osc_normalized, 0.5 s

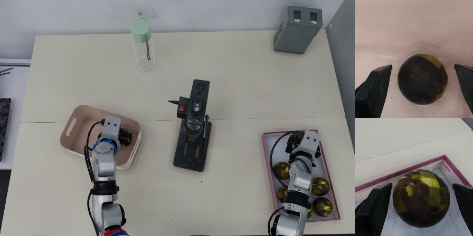R 423 -366 41, 76 -34 -55, -37 -93 7, 68. L 424 254 58, 68 -11 -73, -18 -98 -1, 68. Camera 55 58 1079, 39 0 -92, 3 -100 1

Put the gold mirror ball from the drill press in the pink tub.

[0.013, -0.010, -0.019, 0.000, 0.000, 0.000, -0.68, -0.022, 0.023, 0.432, -0.057, -0.477, 0.138, -0.68]
